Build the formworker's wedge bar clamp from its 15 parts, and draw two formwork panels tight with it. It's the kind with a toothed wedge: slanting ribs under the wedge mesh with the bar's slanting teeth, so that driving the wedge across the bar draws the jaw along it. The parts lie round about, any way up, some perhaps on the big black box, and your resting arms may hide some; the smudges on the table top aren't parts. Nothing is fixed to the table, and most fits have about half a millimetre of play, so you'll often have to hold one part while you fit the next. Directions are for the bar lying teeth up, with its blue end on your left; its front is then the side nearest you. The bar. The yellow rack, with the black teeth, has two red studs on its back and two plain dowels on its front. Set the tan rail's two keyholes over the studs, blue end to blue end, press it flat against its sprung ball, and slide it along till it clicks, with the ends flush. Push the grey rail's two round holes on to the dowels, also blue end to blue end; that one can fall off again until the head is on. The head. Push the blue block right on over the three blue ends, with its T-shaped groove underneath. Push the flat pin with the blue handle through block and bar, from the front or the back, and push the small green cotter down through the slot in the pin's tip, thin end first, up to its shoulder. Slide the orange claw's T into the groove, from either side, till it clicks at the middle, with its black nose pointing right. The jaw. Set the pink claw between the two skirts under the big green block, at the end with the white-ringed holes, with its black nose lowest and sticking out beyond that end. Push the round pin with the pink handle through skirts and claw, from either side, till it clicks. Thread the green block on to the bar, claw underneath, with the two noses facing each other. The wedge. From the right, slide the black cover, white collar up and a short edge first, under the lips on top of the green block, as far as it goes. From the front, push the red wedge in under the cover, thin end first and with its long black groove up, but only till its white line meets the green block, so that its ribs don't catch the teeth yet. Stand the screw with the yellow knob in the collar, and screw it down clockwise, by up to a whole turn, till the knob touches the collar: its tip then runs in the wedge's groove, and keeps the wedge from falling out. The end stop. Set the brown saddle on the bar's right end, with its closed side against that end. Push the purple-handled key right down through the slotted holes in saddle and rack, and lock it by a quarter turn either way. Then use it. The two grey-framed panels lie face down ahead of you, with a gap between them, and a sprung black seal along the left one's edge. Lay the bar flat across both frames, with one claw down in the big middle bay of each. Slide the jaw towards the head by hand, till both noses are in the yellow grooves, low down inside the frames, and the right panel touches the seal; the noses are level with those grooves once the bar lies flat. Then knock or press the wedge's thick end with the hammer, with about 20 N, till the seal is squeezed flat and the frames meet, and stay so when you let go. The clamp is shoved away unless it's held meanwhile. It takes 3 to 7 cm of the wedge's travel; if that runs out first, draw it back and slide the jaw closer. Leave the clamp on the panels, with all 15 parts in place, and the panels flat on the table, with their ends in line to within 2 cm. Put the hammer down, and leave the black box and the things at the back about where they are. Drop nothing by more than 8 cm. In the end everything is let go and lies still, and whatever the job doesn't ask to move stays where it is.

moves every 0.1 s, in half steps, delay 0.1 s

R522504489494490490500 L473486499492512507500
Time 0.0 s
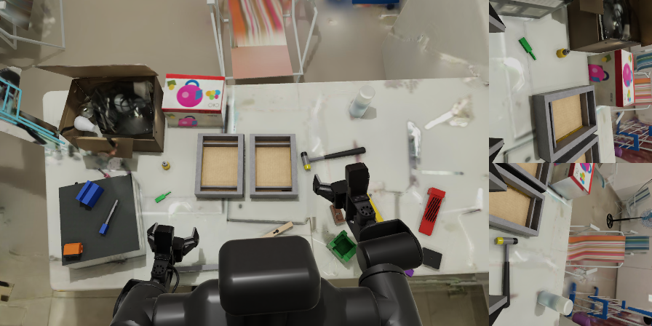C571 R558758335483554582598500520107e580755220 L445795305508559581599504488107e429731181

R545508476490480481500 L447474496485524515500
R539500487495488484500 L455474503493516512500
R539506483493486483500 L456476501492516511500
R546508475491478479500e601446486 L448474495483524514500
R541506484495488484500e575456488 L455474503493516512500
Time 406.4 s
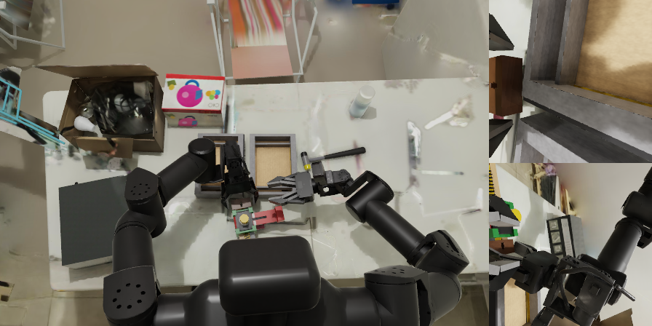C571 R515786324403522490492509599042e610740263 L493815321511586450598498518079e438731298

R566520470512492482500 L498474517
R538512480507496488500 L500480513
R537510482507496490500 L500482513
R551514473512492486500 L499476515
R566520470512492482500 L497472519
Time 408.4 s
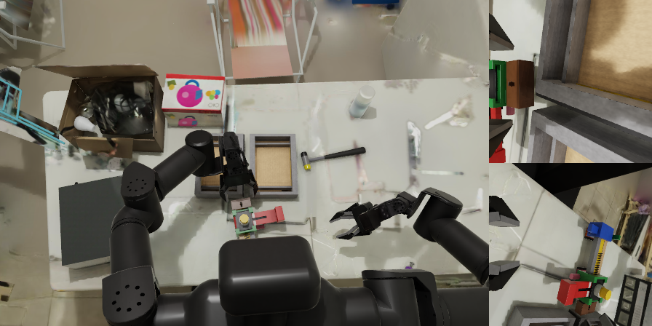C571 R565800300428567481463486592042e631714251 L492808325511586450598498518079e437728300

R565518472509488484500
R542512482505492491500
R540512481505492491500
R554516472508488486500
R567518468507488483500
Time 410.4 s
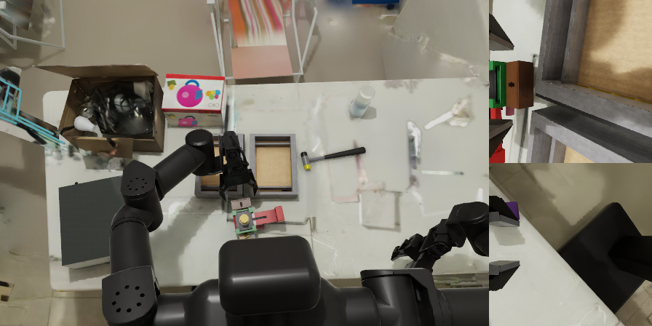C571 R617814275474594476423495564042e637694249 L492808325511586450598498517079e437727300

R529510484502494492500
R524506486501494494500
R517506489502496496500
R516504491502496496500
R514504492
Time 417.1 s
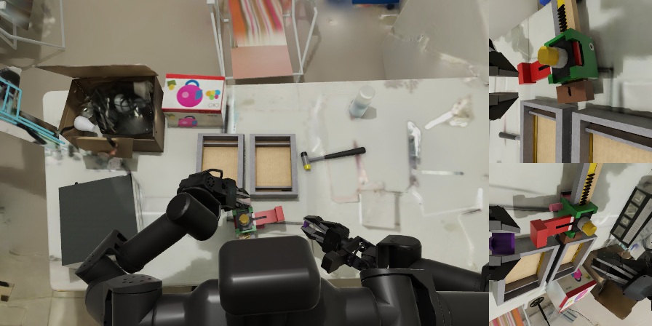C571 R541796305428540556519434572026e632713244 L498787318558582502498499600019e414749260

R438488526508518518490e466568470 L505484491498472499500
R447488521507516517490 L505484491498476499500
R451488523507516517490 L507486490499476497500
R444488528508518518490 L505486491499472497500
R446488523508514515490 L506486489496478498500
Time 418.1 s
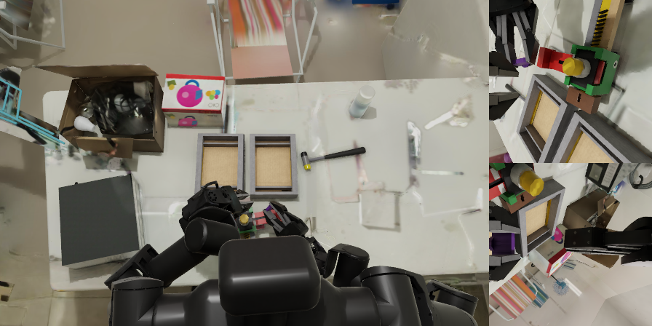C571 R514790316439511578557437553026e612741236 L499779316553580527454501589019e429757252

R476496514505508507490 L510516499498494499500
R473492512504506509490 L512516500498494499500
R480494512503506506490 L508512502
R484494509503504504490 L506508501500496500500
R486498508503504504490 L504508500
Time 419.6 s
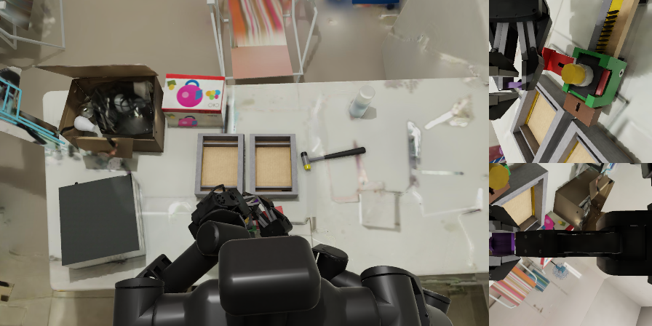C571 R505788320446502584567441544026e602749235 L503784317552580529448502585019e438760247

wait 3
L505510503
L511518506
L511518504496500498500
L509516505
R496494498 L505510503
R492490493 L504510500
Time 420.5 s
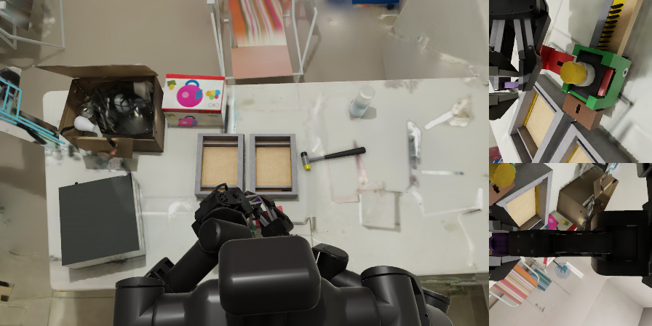C571 R506790321447503585567440544026e602749236 L505787318553580529448503585019e440761245

R491488495 L506512501
R489488494502498505490 L508516502
R486484492502496505490 L508518502
R482480490503496506490 L505514503
R481478489503496506490 L502512501499500502481
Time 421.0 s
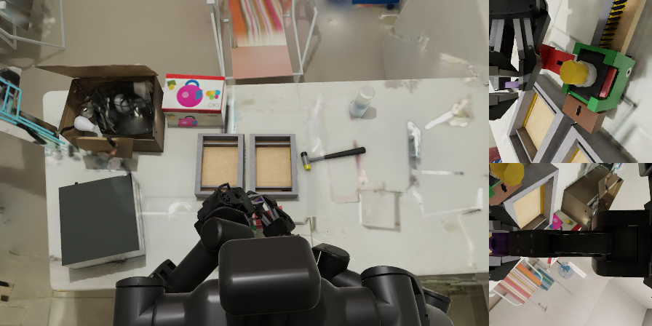C571 R508792321448505586567439543026e602749236 L507789319553580529448503585019e442761244

R479476489503494506490 L500510500499500502481e508502493
R477474488502494508490 L494504499499498502489e508502493
R475470487504494509490 L500500500500500500500
R481478489503496506490 L500500500
R481478489503496506490
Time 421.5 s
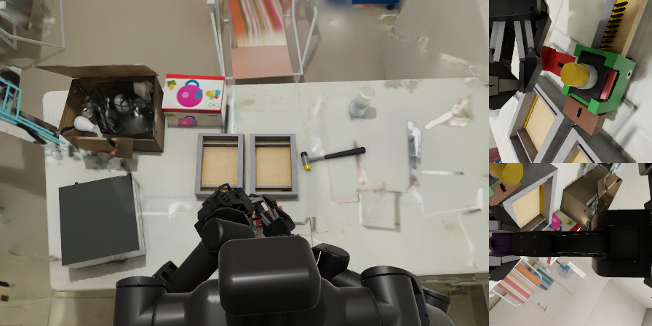C571 R508791321448504585567440543026e602749236 L507788318553580529448504585000e443761243

R481480489503496506490
R481480489503496506490
R480482496492496514490 L481480492
R477482501480496523490 L466456484
R488488505484500516490 L474462488
R501500510483502514490 L475486509492494489500
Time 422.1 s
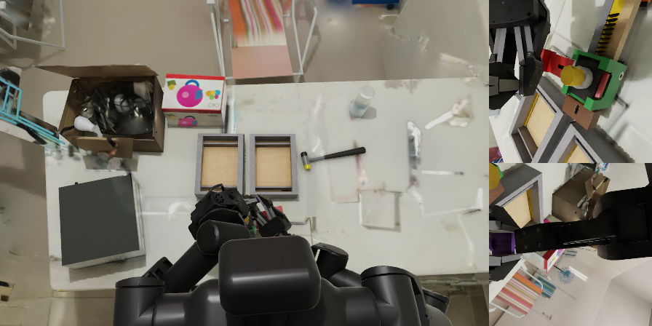C571 R504788321446505584572450549026e601750236 L503784316553580528448504585000e439761245

R499506511473500520490 L464504519481488476500
R497504514471502523490 L452514531478484474520
R499502515472504521490 L449518531475484475520
R498504512472504521490 L451518532473484474516e489498517
R499504515472504521490 L451516535472484476505e481494526
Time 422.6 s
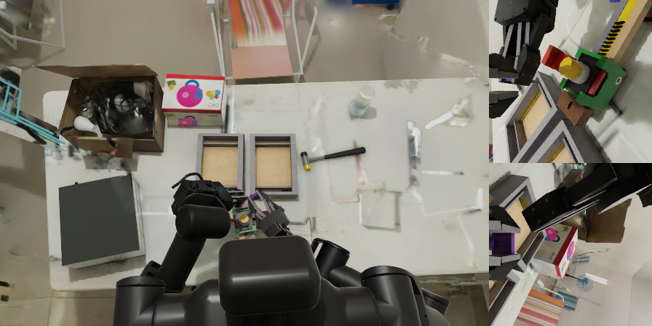C571 R503789324445513582579474556026e600750235 L495784321565573521445527579016e440761243

R497504514472506521490 L472528535479488484500
R498502512473506520490 L503536529488492489500
R499502506483504511490 L516526513493496492500
R500504509482504513490 L506508506e486496508
R499506511473506520490 Le472496510
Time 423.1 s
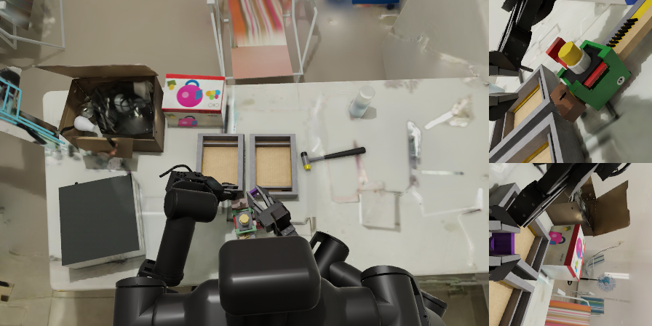C571 R502789327445522581583501556026e599751235 L492791327574565515444548568020e442761247

R500504513472508519490 L494498503
R497504514472508519490
R497502514472510521490e479510489
R497502514472510521490e477510488
R498506512472510519490
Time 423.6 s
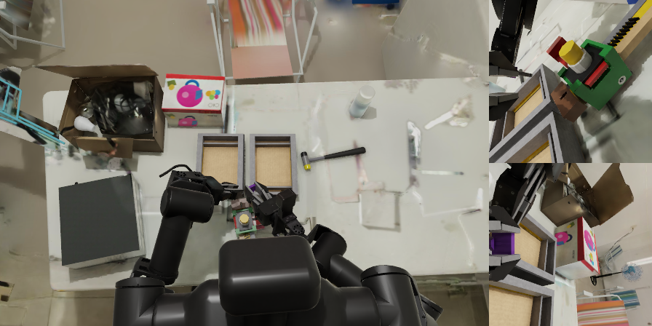C571 R501790331445533577583533545026e595753234 L492791327575565516444548568020e438760248

R500504513472512519490
R500502513473512517490
R498504512475510516490
R500502509483508511490
R500502512483508511490
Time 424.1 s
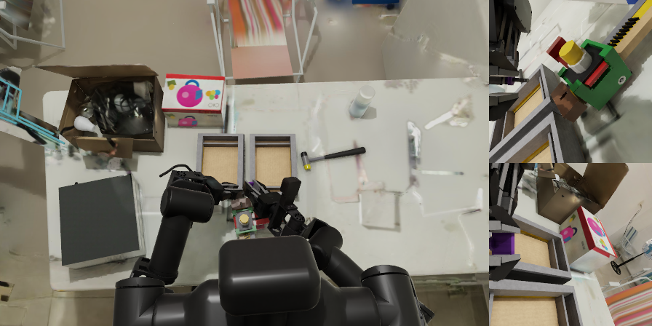C571 R499791334446541573579555528026e590755233 L492791327574565516444548568020e438760248

R499504511478510515490
R500502512483508511490
R502502505492504502490
R504502502
hold
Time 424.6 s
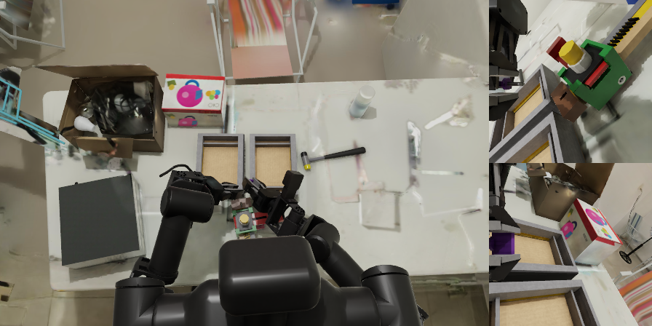C571 R499791336446547570575564515026e586756234 L492791327574565516444548568020e438760248

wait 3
L511508501
L519516503
L521516503
L515514501
L512512502
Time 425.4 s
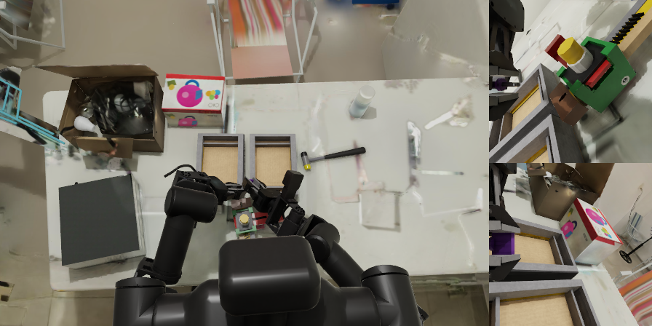C571 R499791336447547570575564514026e586756234 L495794328575565516444548568020e441761248

L511512501
L512510500
L511510501
L511512501
L509508500
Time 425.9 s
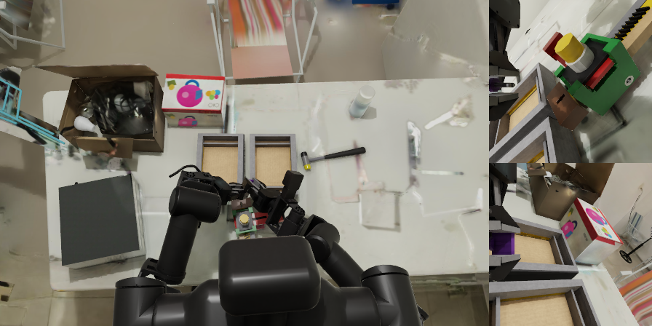C571 R499791336447547570575564514026e586756234 L498796328575565516444548568020e443761248

L504504500499502502480
L500502500499502502480e494498506
L499502502500500500490
L500502500500500500495
L500502500500500500495
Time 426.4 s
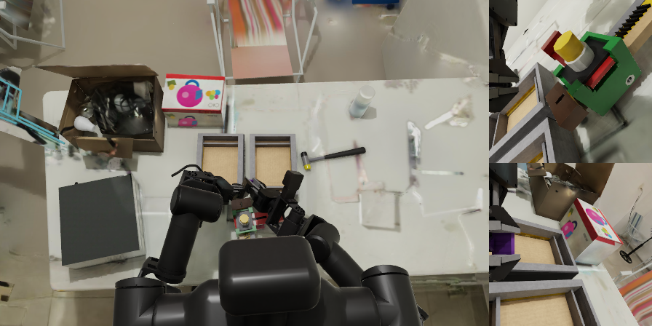C571 R499791336447547570575564514026e586756234 L498797329574565515444548568006e443761249

L500502500500500500495
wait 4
R499500502500500500515
R499500502500500500515
R500500500500500500513
hold
hold
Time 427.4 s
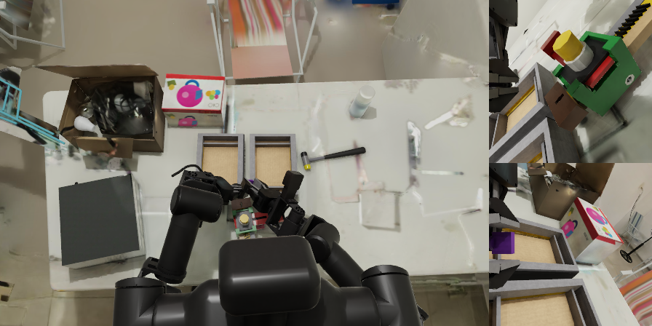C571 R499792336447547570575564514039e587756233 L498797329574565515445548568006e443761249

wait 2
R507492492
R511486483
R515488481
R511492483
R509494487
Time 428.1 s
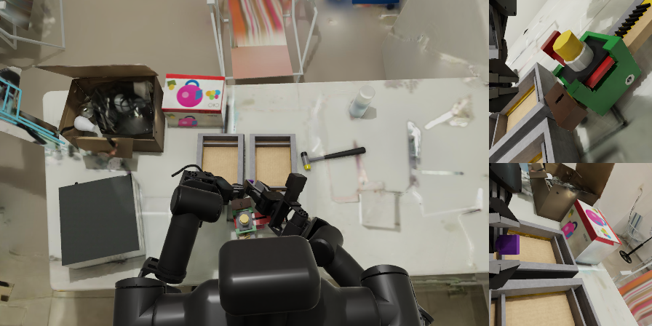C571 R501789333447547570575564514039e589755231 L498797329574565515444548568006e443761249

R508494489
R509494491
R509494491
R507494490
R505496491
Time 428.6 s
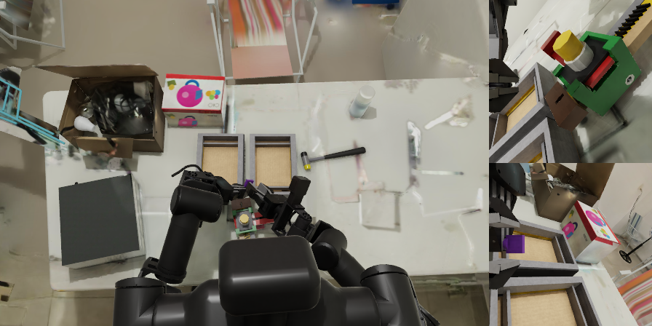C571 R503787330447547570575564514039e591754229 L498797329574565515444548568006e443761249

R503498495
hold
hold
hold
R505498498510490494483 L501496498513508505495
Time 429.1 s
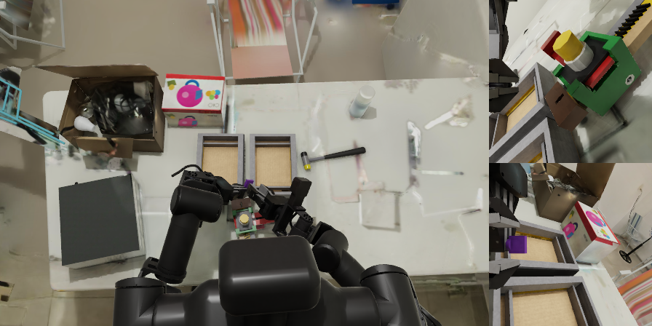C571 R504787330447547570575564514039e593753229 L498797329574565515444548568006e442761248

R509496496521480486483 L503492499527516510495
R510494494523476483488 L503492495531518514495
R507492492523476483500 L504492493531518514495
R508492493523476483500 L507492492529520514495
R507494492522476485500 L504492493529522514495
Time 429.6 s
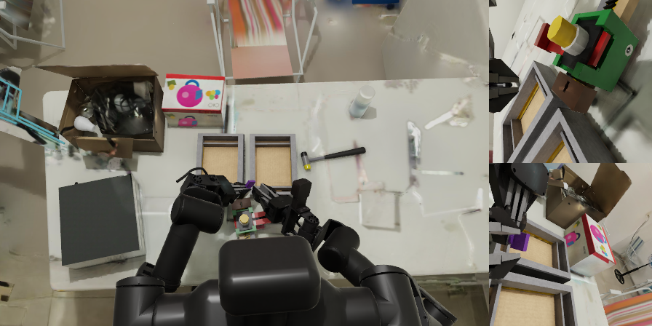C571 R506786328440542568578550538023e601749232 L499795329570568521451524584006e437761244

R507492495525476484500 L504492493530522516495e454490493
R508492493525474484500 L503492495530520516495e454488498
R508492493523476483500 L507490492528522515495
R510494494523476483500 L506492494527522517495
R507492492522476485500 L506492494527522517495
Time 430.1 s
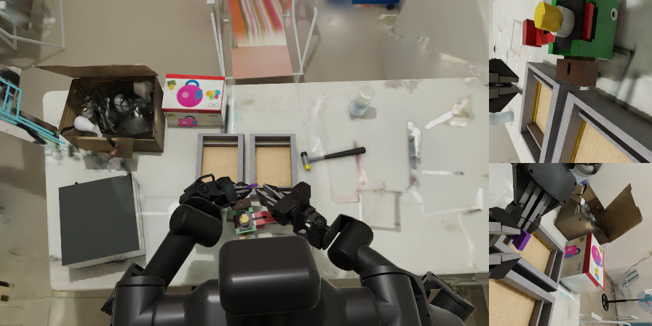C571 R508784326431537562572527564023e610743237 L499793328564571528466493594006e427758242

R509494496522476485500 L505490496529522518495
R507494495523476483500 L505490496526522519495
R512494495523476483500 L506490494526522519495
R508494493522476485500 L505490496526522519495
R510494494523476483500e517482511 L506492494525524521495
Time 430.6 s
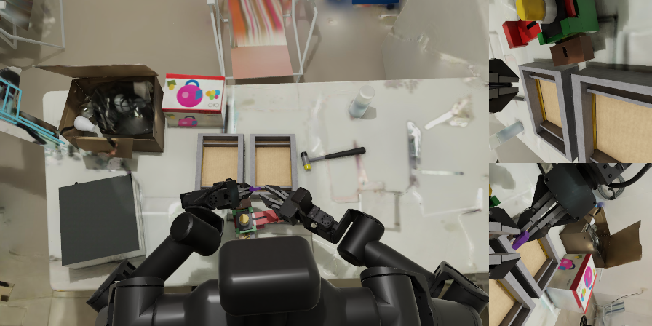C571 R510782325424536554560504580023e616738241 L499791328558574535485468593006e420755243

R510496494523476483500 L505490498525524521495
R511494497525478484500 L506490497525522521495e482490508
R510494494523476483500 L504494497514512512495e493496501
R511494492522476485500 L504498493
R512494495522476485500
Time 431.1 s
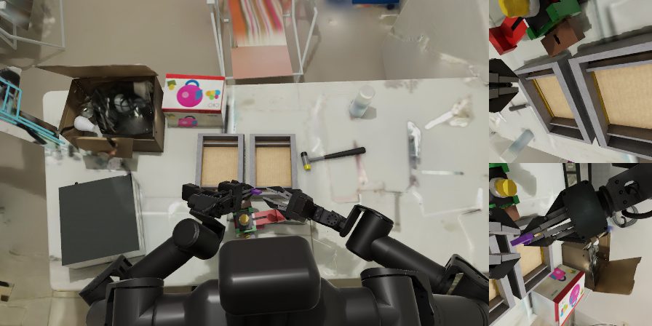C571 R513780322418537544537476590023e621732245 L500789328552575540508449586006e415753246

R510498494523476483500
R511494497523476483500
R512496495523476483500
R499500502516486488500
R488506505506494497500
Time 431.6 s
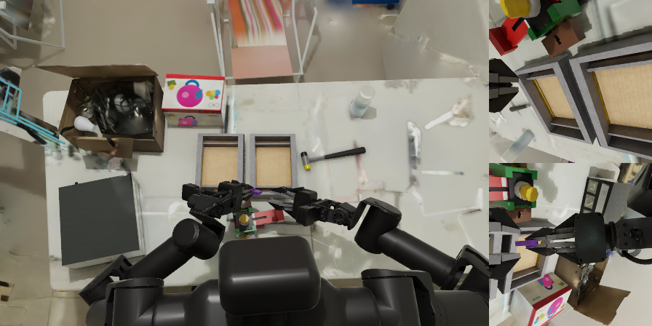C571 R515779321416541534513454588023e624728249 L500789328552575540508449586006e415753246

R484506505503496499500
R487508507504496497500
R487506507
R486506504501498498500
R486506504501498498500
